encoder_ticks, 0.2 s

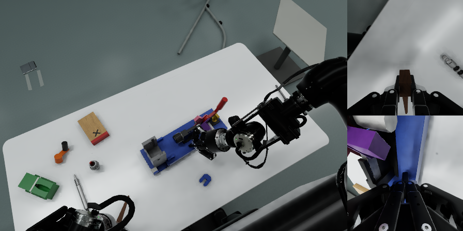R joints 81 -12 -28 95 60 -27 17, 357 -23 37, 41 39 -83, -88 -9 -47, 0. L joints -98 58 54 -114 -91 27 -3, 230 322 60, 5 -6 -100, 74 68 -1, 18. Camera 136 167 847, 40 -20 -89, -45 -89 0
2970,1915,1732,3129,2726,1738,2239,0,929,2704,2659,756,1007,2354,2017,18

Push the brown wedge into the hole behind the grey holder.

2970,1916,1729,3128,2726,1736,2237,0,868,2681,2650,781,1060,2389,2108,0
